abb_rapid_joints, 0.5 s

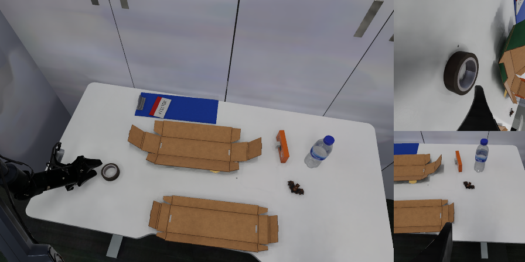R joints 1 -2 -27 2 69 -2, 97 -299 374, 78 5 -62, 7 -100 1, 100. L joints 43 136 -48 87 -54 -94, 330 389 83, 60 -51 -61, 45 -41 79, 45. Camera 17 -16 958, 51 10 -85, 19 -98 0
T_ROB_R: MoveAbsJ [0.7,-1.9,-26.6,1.8,68.8,-2.0], vmax, fine, tool0;
T_ROB_R: g_MoveTo 99.8;
T_ROB_L: MoveAbsJ [43.4,136.3,-47.6,87.1,-53.6,-93.6], vmax, fine, tool0;
T_ROB_L: g_MoveTo 45.2;

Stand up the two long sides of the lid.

T_ROB_L: MoveAbsJ [43.8,131.9,-46.0,89.8,-53.5,-98.0], vmax, fine, tool0;
T_ROB_L: g_MoveTo 45.7;
